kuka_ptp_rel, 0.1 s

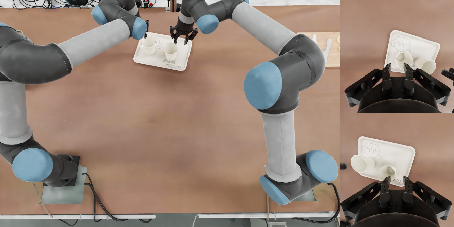R joints -154 -46 62 -110 -83 26, 631 -30 141, 0 14 -99, 1 -99 -14, 40. L joints -215 -52 74 -117 -97 -37, 667 180 141, 0 -14 -99, 2 -99 14, 40. Camera -86 10 998, 35 1 -94, 0 -100 -1

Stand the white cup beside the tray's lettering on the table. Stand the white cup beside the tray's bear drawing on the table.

L: GRIP(39.5)
